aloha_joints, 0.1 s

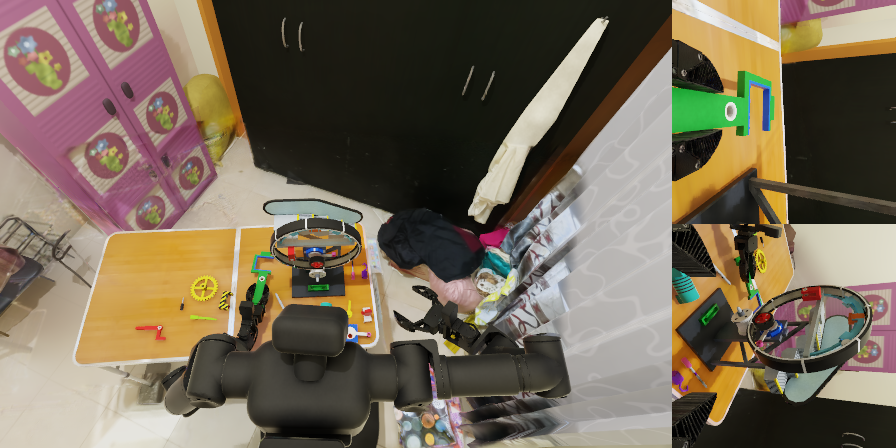R joints 2 -103 67 -114 -53 -57 7, 301 -275 327, 61 75 -27, 78 -63 0, 105. L joints 4 33 -41 -71 34 -31 21, 434 260 56, 95 -6 -29, -6 -100 -1, 36. Camera -142 -42 1521, 52 -1 -85, 2 -100 2
[0.074, 0.582, -0.717, -1.232, 0.588, -0.532, 0.362, 0.34, 0.031, -1.801, 1.167, -1.985, -0.922, -0.988, 0.130, 1.00]

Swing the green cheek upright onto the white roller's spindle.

[0.098, 0.587, -0.697, -1.255, 0.581, -0.527, 0.361, 0.00, 0.031, -1.801, 1.167, -1.985, -0.922, -0.988, 0.130, 1.00]
